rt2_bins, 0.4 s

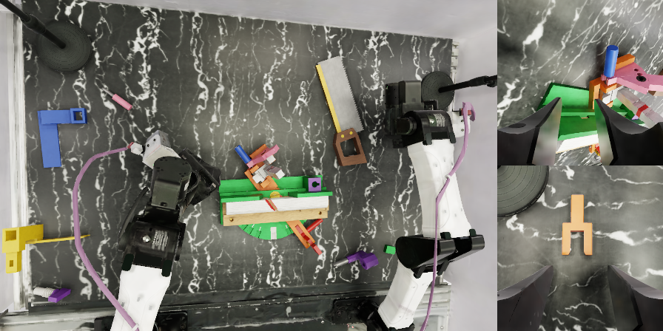R 528 -384 32, 9 -83 -55, -99 -11 1, 57. L 398 153 84, 44 -33 -83, 52 -66 54, 33. Camera 458 179 723, -6 -18 -98, 2 -98 18

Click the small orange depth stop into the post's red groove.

0 129 118 121 128 129 127 95 128 128 128 128 128 128 161
